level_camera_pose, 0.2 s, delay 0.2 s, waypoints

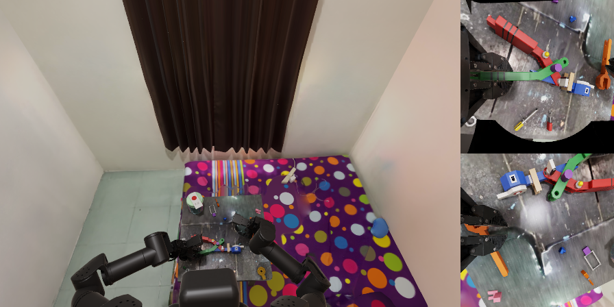R 120 1273 514, -20 96 21, 32 -14 94, 16. L -128 1307 404, 48 86 16, 30 1 -96, 16. Camera 1335, 2 76 65, 100 -2 0
R530818379480596521532486594016 L468827351548586516530501404016

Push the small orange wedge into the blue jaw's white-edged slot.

R521820395468584545567486573021 L468827351548586516530501405000
